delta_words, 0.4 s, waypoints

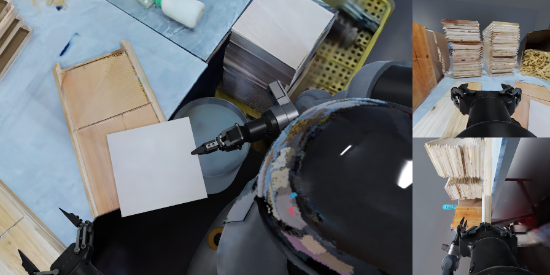R -25 1111 275, -94 0 -35, 0 100 0, 3. L -317 983 95, -72 25 65, 67 -1 74, 103. Camera 1137, 0 96 27, 100 0 0

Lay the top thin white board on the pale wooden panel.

R down 5 tipaway 0 close 3
